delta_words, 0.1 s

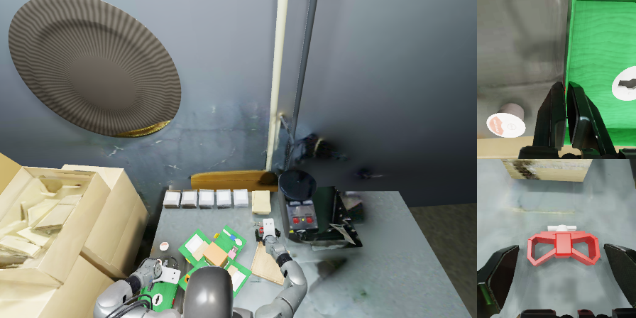R 148 1055 462, -3 70 72, 100 0 4, 81. L -312 1051 239, 2 100 -2, -13 -2 -99, 3. Camera 1071, 1 75 66, 100 -1 0

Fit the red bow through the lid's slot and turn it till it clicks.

R down 1 tipaway 0 close 40 L close 3
